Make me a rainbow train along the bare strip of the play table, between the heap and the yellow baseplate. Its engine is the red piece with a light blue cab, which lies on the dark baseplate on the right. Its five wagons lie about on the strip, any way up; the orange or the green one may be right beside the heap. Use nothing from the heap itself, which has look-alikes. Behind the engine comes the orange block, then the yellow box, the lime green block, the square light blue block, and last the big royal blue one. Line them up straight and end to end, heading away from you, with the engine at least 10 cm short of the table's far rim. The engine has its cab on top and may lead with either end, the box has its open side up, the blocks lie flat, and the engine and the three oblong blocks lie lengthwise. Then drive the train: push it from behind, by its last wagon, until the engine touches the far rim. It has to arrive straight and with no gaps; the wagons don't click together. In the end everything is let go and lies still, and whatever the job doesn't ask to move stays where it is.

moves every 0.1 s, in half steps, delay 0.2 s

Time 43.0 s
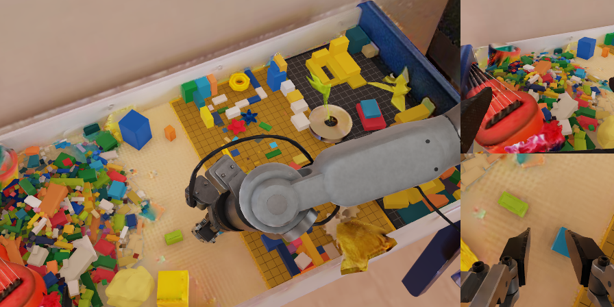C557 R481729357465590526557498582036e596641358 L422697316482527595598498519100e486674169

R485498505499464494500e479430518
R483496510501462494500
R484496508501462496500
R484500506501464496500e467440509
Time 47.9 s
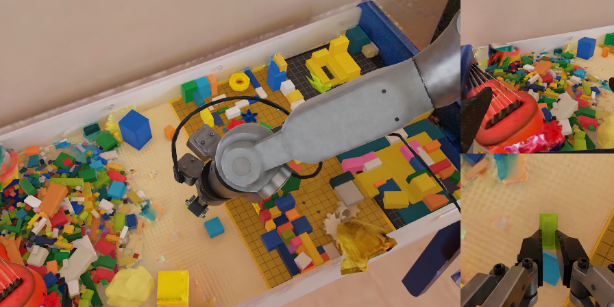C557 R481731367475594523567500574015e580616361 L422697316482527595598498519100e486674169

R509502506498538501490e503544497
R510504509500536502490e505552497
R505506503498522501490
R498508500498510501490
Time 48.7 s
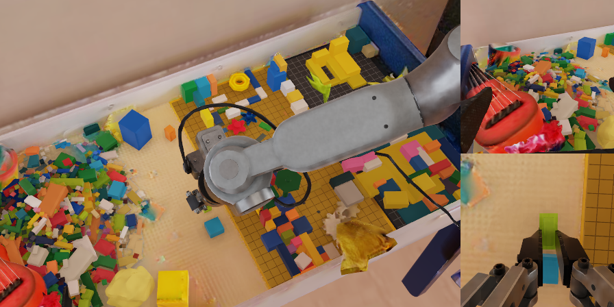C557 R484733369484594530588500547015e580626360 L422697316482527595598498519100e486674169

R500510500
hold
R499498504
hold
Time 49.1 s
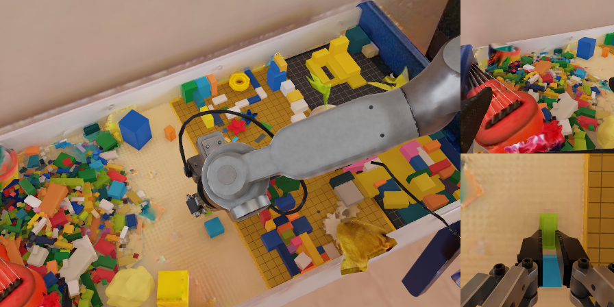C557 R484735369485594531590500544015e580630359 L422697316482527595598498519100e486674169

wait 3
R503506495502500500490
R505512489504500501490
R506518483
R505520487
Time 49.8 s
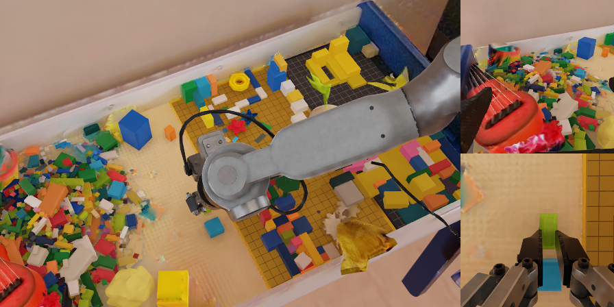C557 R484736370484593533590500543015e580630359 L422697316482527595598498519100e486674169

R501514494
R499510496e505518497
R499504498500500500517e505516497
R499502496500500502517
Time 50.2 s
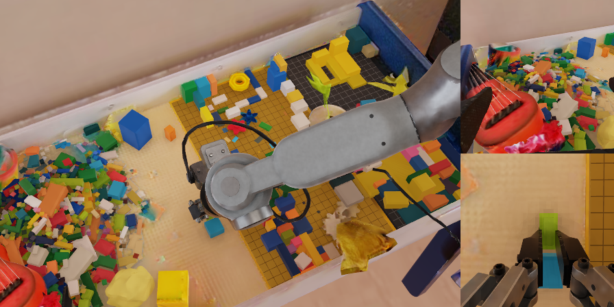C557 R485738369484593533590499544015e580632359 L422697316482527595598498519100e486674169

R500500498500500500514
R501502496
R499502494
R497500495
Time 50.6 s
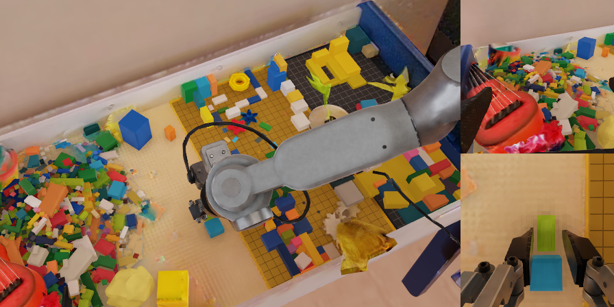C557 R485739369484593533590500543030e581633359 L422697316482527595598498519100e486674169

R497500495
R498486500
R498470501501498502500
R484458525506492508500
R475458545512486509500
R473466561516486510500e522496503
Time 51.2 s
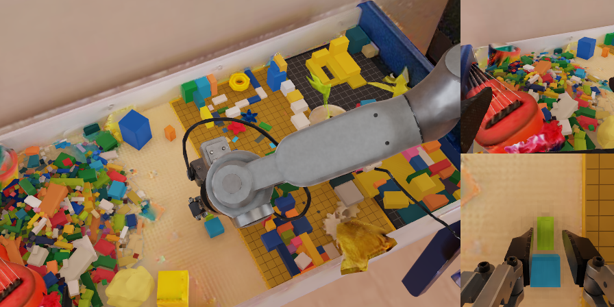C557 R484734370482592534589501546031e582632359 L422697316482527595598498519100e486674169

R475476564516486512500e524506502
R478484557512486511500
R478486558512486509500
R475486564514486510500
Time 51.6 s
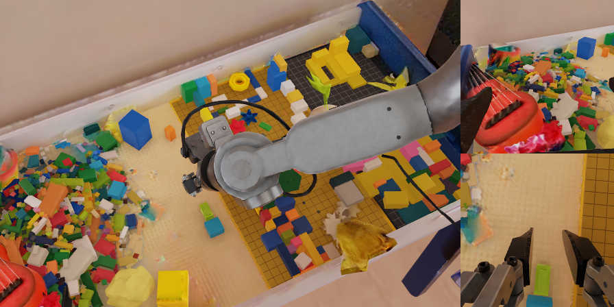C557 R478728383470586541583503555031e586630360 L422697316482527595598498519100e486674169

R479490563514488510500
R479492563516486510500e515512499
R476494566516486510500e513518497
R479500561512488511500
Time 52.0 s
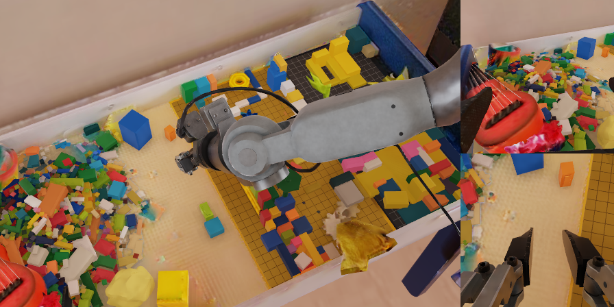C557 R471724396458578547576502565031e588630360 L422697316482527595598498519100e486674169

R481500555512490509500
R488504549511490507500
R489508537507492506500
R491508531507494504500
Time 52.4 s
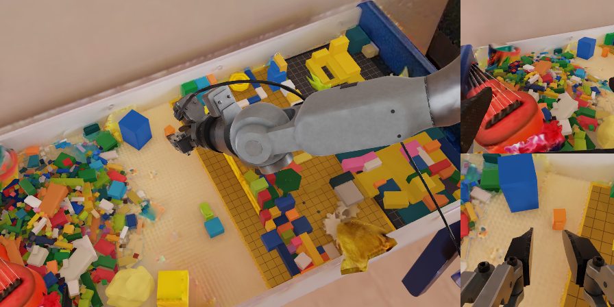C557 R467724407448570549570502571031e589632360 L422697316482527595598498519100e486674169

R491506522505494503500
R492510515503496503500
R497512514504498501500
R495516505
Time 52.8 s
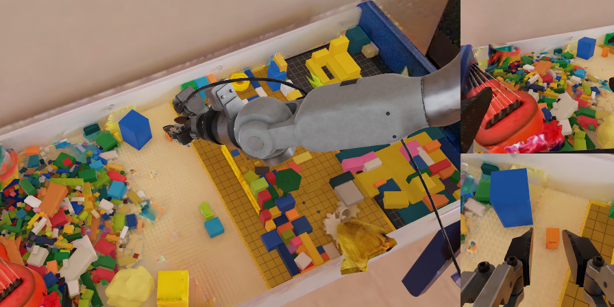C557 R465724413444566550567501574031e588634359 L422697316482527595598498519100e486674169

R494514507502496500500e497518495
R494512509e499518496
R498512508501498502500
R497504503
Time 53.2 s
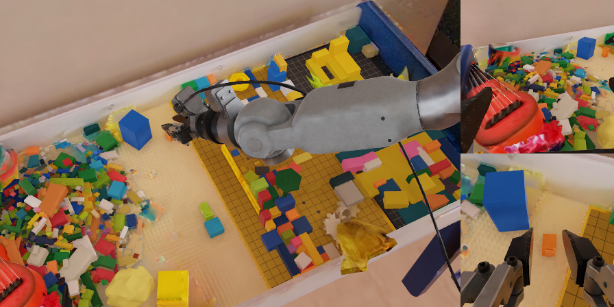C557 R464727415443565550566500575031e587636359 L422697316482527595598498519100e486674169

R497504497
hold
R499502498
R499502496
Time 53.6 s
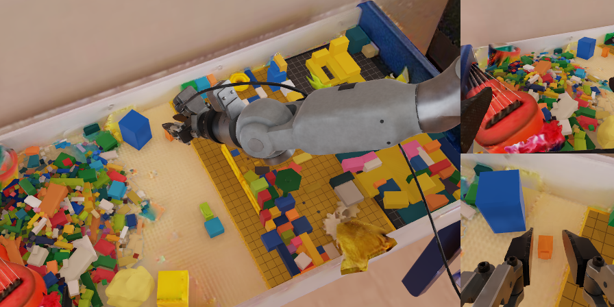C557 R463728415442564550565500576031e587638358 L422697316482527595598498519100e486674169

R499502496
R499502496
R499502498
R499502498
R499502498
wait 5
R500520498
R500540498
R504548499
R504542501
R503524503
R502514500
